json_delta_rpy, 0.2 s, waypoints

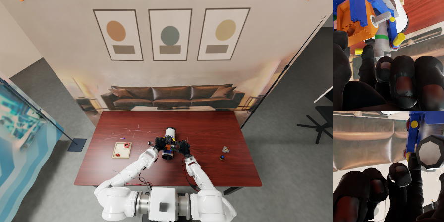R 451 -71 175, 37 72 -58, -87 5 -49, 33, tips -56 -131 168, -27 -170 162, -30 -151 102, -14 -149 95, -2 -130 70. L 435 10 211, 15 -52 -84, 97 -10 23, 28, tips -26 137 200, -10 164 190, -1 133 118, 2 131 100, 14 126 83. Camera -71 -30 1282, 63 4 -77, 4 -100 -2

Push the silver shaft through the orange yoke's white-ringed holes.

{"right": {"position": {"x": 0.0, "y": -0.1, "z": 0.0}, "grip": 0.26, "thumb": {"thumb_x": -0.3, "thumb_y": -0.8, "thumb_z": -0.2}, "index": {"index_x": -0.1, "index_y": -0.1, "index_z": 0.1}, "little": {"little_x": -0.1, "little_y": 0.0, "little_z": -0.2}}, "left": {"position": {"x": 2.1, "y": 14.9, "z": 26.8}, "rotation": {"roll": 0.4, "pitch": 0.0, "yaw": 1.3}, "grip": 0.34, "thumb": {"thumb_x": 0.5, "thumb_y": 0.3, "thumb_z": -0.1}, "index": {"index_x": 0.3, "index_y": -0.5, "index_z": -0.2}, "ring": {"ring_x": -0.1, "ring_y": 0.0, "ring_z": -0.1}, "little": {"little_x": 0.1, "little_y": -0.1, "little_z": 0.2}}}
